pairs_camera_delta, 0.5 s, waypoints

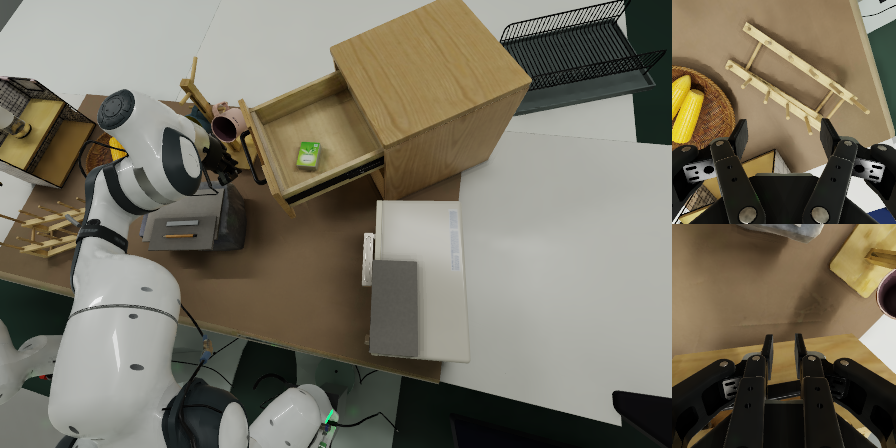R -259 -145 803, 20 8 98, -40 -90 16, 22. L -933 -82 842, 15 34 93, -63 76 -17, 70. Camera 921, -15 -34 -93

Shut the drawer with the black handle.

R: position x=+62 y=-32 z=+3 rotation rx=+0.4 ry=+0.6 rz=-1.0 grip=-1 | L: position x=+0 y=+0 z=+0 grip=-1
